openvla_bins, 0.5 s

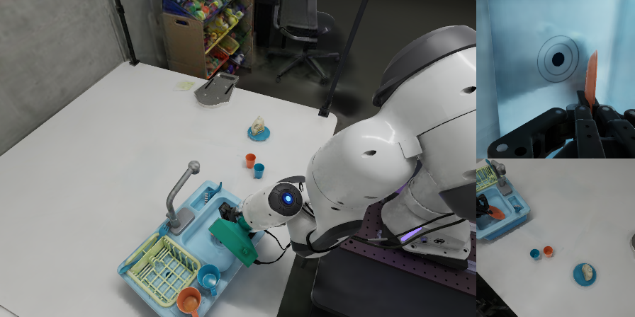R -29 201 863, -37 35 86, -72 -70 -2, 5. Camera 884, 0 -65 -76

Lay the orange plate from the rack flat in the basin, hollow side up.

128 128 128 128 129 128 1
